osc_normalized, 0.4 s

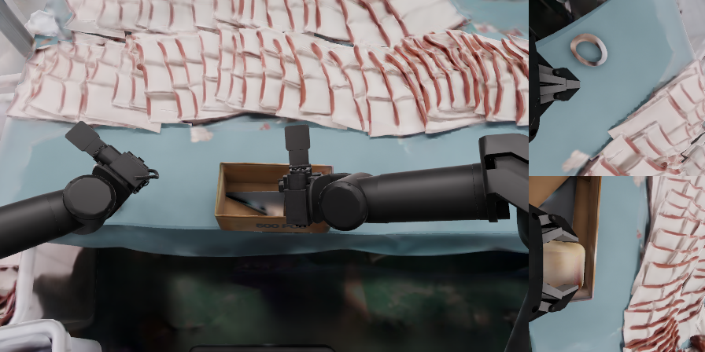R 481 -99 109, 52 -14 -84, 1 -98 17, 73. L 505 321 81, 35 27 -90, 77 -63 11, 0. Camera 145 -1 853, 42 0 -91, 0 -100 1

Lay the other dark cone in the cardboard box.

[-0.001, -0.070, 0.207, -0.001, 0.010, 0.057, -0.37, -0.060, 0.063, 0.005, -0.009, 0.101, -0.238, 0.13]
